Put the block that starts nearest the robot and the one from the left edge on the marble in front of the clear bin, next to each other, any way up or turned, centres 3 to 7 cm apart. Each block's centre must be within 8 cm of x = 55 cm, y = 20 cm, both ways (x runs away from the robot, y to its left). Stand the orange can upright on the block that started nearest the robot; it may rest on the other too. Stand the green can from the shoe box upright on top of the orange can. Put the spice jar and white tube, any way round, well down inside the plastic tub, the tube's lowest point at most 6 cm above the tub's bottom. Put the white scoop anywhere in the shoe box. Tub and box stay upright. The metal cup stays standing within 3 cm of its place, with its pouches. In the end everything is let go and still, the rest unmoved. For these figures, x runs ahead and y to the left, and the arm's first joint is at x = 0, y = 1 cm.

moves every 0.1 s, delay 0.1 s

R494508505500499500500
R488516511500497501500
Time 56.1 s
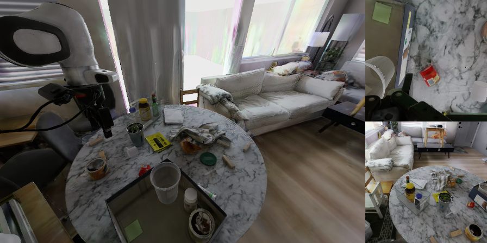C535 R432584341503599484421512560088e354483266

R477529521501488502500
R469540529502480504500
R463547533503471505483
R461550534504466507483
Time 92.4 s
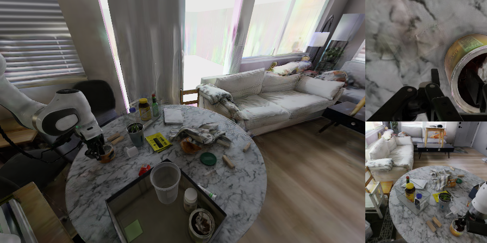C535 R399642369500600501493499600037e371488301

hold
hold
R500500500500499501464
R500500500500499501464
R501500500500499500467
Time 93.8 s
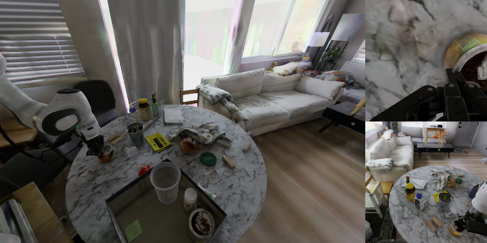C535 R399642369500600501492499600004e371488301

R500488501
R500476503500501500496
R499466525499508500496
R497458547500515500496
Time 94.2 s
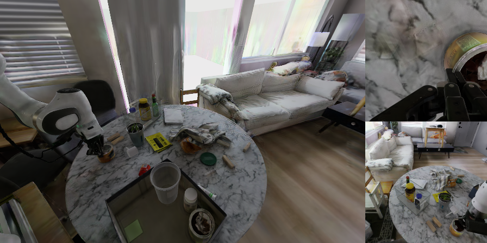C535 R399638372499600501495499600004e371488300

R495458568500522499496
R493463579500525499496
R492480575499524499496
R494496569498522500496
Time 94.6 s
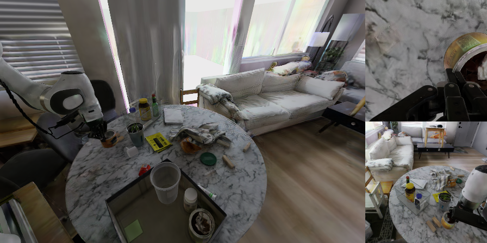C535 R398627393500600504516497599004e370489304

R497516549497517500496
R499529531497512500496
R499529517497508500496
R499522510498505500496
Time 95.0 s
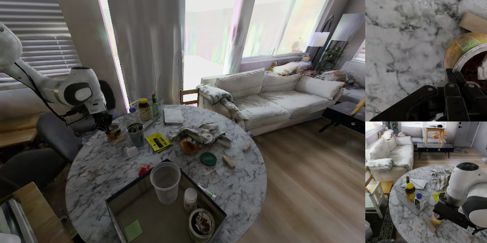C535 R398634401500600500525500597004e371493312

R498512509500504499496
R498505508501503499496
R498500507501503499496
R497498507501503499496
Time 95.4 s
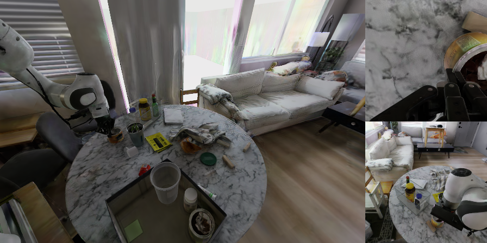C535 R398637401500600500525500597004e372495316

R497497507501503499496
R497497506501503499496
R497498506501503499496
R497498506501503499496
R497498506501503499496
R497498506501503499496
R497498506501503499496
R497498505
R499499503
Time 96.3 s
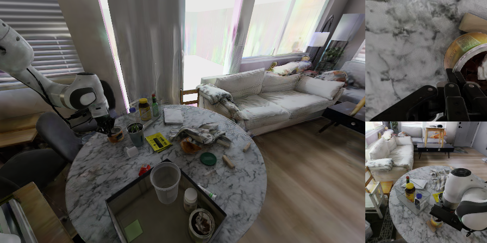C535 R397636403500600501527499596004e372495316

hold
R503500500
R503500499
R503500499
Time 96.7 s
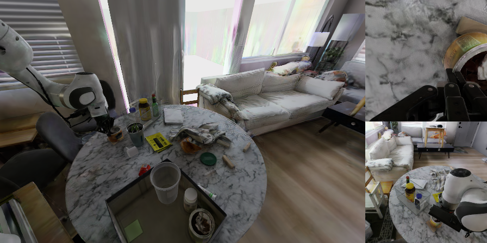C535 R397636403500600501528499596004e372495316

R503500499
R503500499
R503500499
R503500499
R502500499
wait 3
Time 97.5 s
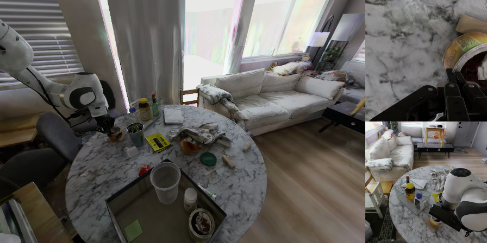C535 R397636403500600501528499596004e372495317

R501504499
R502508499
R502509499
R501509499
R501506499
R501503499
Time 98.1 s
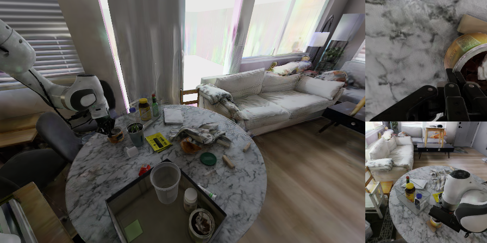C535 R397638403500600501529499596004e372496318

R501502499
R501502499
R501502499500499500514
R501502499500499500513
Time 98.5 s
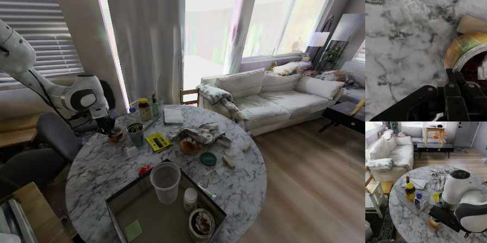C535 R397638403500600501529499596010e372496318

R501502499499499500512
R501502498
hold
hold
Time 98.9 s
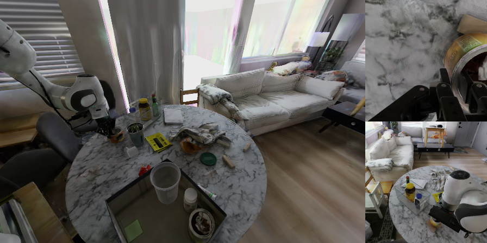C535 R397639403501600501528499596017e372496318

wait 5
R500490500
R500479499
R502464497500501501500
R503452494501503501500
R520443482504510504518
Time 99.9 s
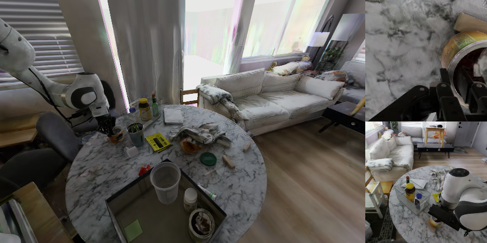C535 R398634404501600501528499596017e372494315

R535440470506517507518
R552451456507524511533
R562465446508526513524
R565478441508527515534
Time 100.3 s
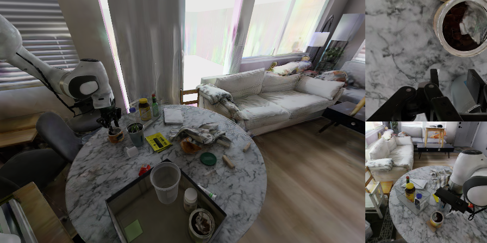C535 R418618395494599508550496586052e374489304

R564486442508527515525
R552501452507523514516
R541513463506519512507
R517525482505511509500
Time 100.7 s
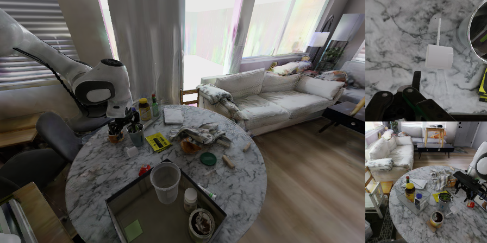C535 R437617381486598516568498573072e378488299

R500533496503506506500
R491527504502503503500
R492518507
R494508506
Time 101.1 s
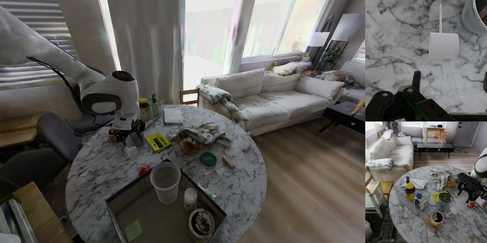C535 R438625379483597517571501570072e381490302

R496501505
R497498505503501500500
R497498504503501501500
R497498504503501501500
R497498504503501501500
R497498504503502501500
R497498504503502501500
R497498504
R497498504
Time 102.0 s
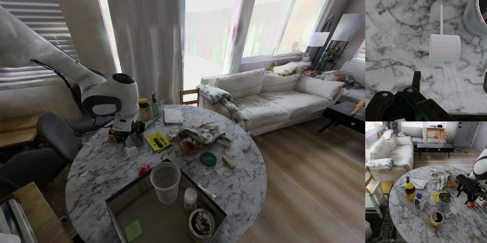C535 R437626379482597517571501570072e381490303

R497498504
R497498503
R498499502
R498499500
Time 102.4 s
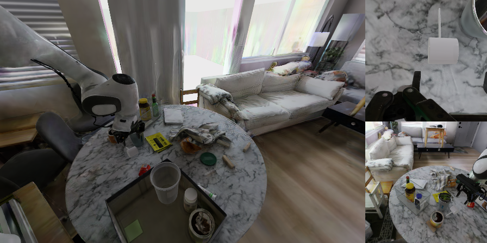C535 R437625380482596519572500569072e381490303

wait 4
R499499499
R499499498
R499500498
R499500498
R499500498
R499509498
R498519497
